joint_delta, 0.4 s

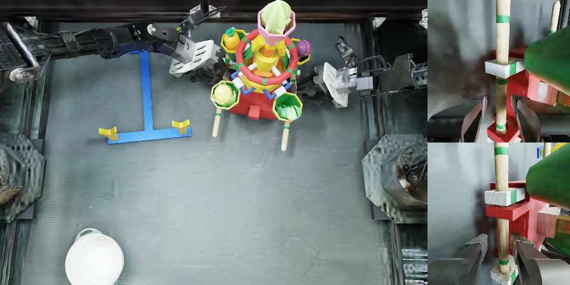R joints -68 7 63 108 46 -64, 206 -213 35, 13 80 -58, 13 57 81, 27. L joints 38 33 6 -72 35 13, 239 -46 38, -13 -75 -64, -9 -64 76, 27. Camera -151 -21 908, 26 0 -97, 0 -100 0

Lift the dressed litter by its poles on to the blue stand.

R500498495498498495497 L497500498500500502496
